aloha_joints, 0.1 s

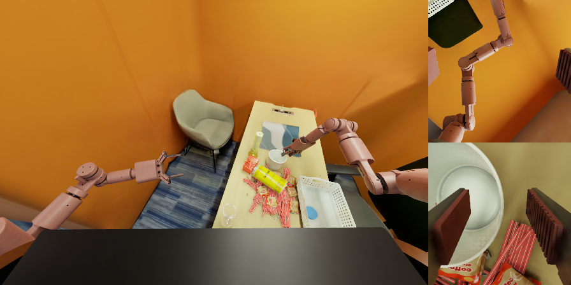R joints -66 59 101 -65 40 84 -7, 602 -464 105, 26 12 -96, 3 -99 -12, 43. L joints -81 -85 94 -106 -101 58 -59, 408 141 285, 22 -98 0, 80 18 57, 81. Torso joints 188. Base. Camera 60 0 795, 69 0 -73, -1 -100 0
[-1.405, -1.488, 1.634, -1.843, -1.764, 1.016, -1.024, 0.99, -1.144, 1.033, 1.760, -1.138, 0.705, 1.466, -0.126, 0.52, 0.188, 0.000, 0.000, 0.000]

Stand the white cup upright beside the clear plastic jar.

[-1.405, -1.488, 1.634, -1.843, -1.764, 1.016, -1.024, 1.00, -1.146, 1.061, 1.749, -1.068, 0.692, 1.396, -0.166, 0.00, 0.188, 0.000, 0.000, 0.000]
